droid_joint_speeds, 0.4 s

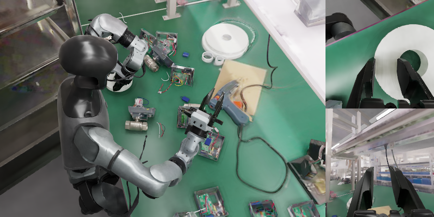R joints -76 -58 87 8 87 -69 6, 375 -81 264, 60 54 59, 69 -73 -4, 23. L joints -114 79 -125 -12 8 -78 -66, 106 224 36, -46 21 -86, 40 91 0, 29. Camera 74 -572 972, 15 56 -82, 96 -27 0

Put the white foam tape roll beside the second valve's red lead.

[0.00, 0.00, 0.00, 0.00, 0.00, 0.00, 0.00, 0.72, 0.02, -0.27, -0.02, 0.39, -0.22, 0.01, 0.04, 1.00]
